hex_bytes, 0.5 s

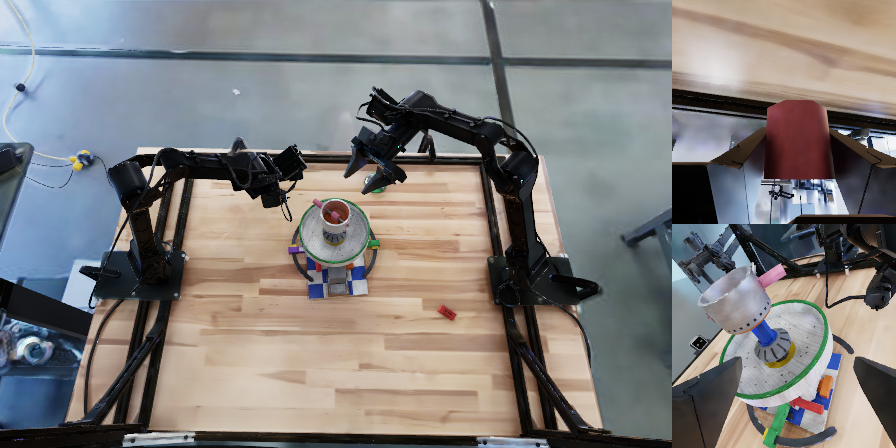R 56 826 495, -67 39 -63, -47 42 77, 79. L -183 952 611, -11 75 65, -98 3 -20, 40. Camera 1024, 1 91 42, 100 -1 0

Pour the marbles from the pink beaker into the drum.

80080080080080080000088EA6C678775912681FFF
